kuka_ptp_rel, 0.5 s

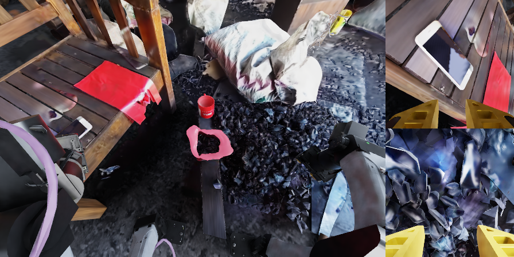R joints -25 95 72 -57 5 27, 294 -341 120, 11 -15 -98, -80 -61 0, 42. L joints 25 56 89 -70 -29 -75, 166 350 403, 42 73 -53, 72 9 69, 20. Camera 102 21 700, 45 14 -88, 16 -98 -7

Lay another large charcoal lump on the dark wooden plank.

R: PTP_REL {A1 -2.01, A2 3.65, A3 3.87, A4 -0.52, A5 0.66, A6 3.11}
R: GRIP(42.5)
